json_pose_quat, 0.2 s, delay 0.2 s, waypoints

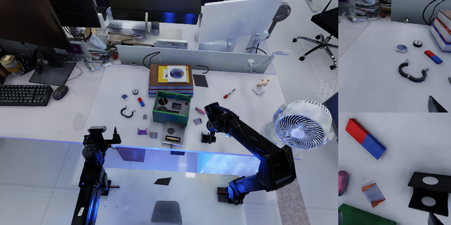R 306 -191 84, 37 0 -93, -92 15 -37, 79. L 243 315 117, 97 6 -23, 8 -100 4, 88. Camera -137 9 932, 52 1 -85, 5 -100 2
{"right": {"position": [0.306, -0.191, 0.084], "rotation": [0.145, -0.641, 0.744, -0.122], "gripper": 0.079}, "left": {"position": [0.243, 0.315, 0.117], "rotation": [0.007, -0.785, -0.043, -0.619], "gripper": 0.088}}

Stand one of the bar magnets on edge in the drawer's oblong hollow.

{"right": {"position": [0.335, -0.234, 0.063], "rotation": [0.185, -0.485, 0.855, 0.015], "gripper": 0.080}}
